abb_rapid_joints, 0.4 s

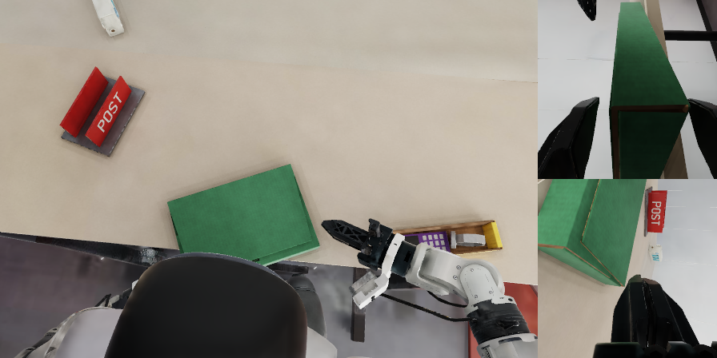R joints -7 -75 22 -9 -47 -52 -20, 203 -95 84, 29 91 -30, 9 29 95, 0. L joints 34 49 -21 -6 88 -20 57, 103 102 14, 63 -78 -2, -2 1 -100, 62. Camera 83 -21 684, 29 6 -96, 19 -98 0
T_ROB_R: MoveAbsJ [-7.3,-74.9,21.6,-8.8,-47.4,-51.8,-20.4], vmax, fine, tool0;
T_ROB_R: g_MoveTo 0.0;
T_ROB_L: MoveAbsJ [34.4,48.8,-21.0,-5.7,88.3,-19.9,56.5], vmax, fine, tool0;
T_ROB_L: g_MoveTo 61.7;

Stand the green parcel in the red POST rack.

T_ROB_R: MoveAbsJ [-11.5,-72.2,19.7,12.5,-57.1,-60.6,-41.7], vmax, fine, tool0;
T_ROB_L: MoveAbsJ [34.2,48.5,-21.0,-6.8,87.7,-19.7,55.8], vmax, fine, tool0;
T_ROB_L: g_MoveTo 41.6;
